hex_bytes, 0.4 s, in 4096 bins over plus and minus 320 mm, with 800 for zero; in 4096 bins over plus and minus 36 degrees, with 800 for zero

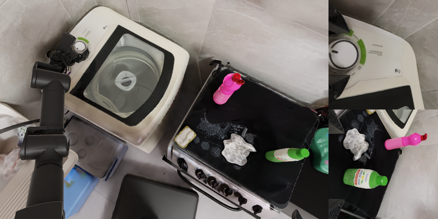R 452 653 -111, -6 57 82, 100 -1 8, 108. L -430 856 581, 8 60 79, 85 37 -37, 79. Camera 899, 0 96 28, 100 0 0

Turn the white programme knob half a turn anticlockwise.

8008008008008008000008067FF7FC8008008007A8
